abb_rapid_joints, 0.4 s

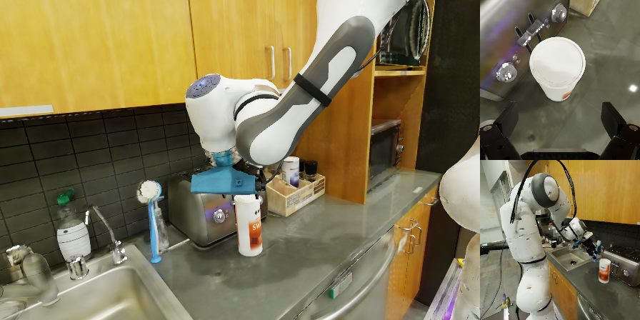R joints -26 -6 49 -136 -38 131 105, 502 104 211, 28 -45 -84, -84 -55 1, 87. Camera 19 512 485, 73 -63 -26, -66 -75 -7
MoveAbsJ [-25.8,-6.1,48.7,-136.3,-38.2,131.1,105.0], vmax, fine, tool0;
g_MoveTo 87.4;

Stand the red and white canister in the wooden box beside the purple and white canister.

MoveAbsJ [-26.2,0.4,50.2,-132.2,-45.6,125.4,115.2], vmax, fine, tool0;
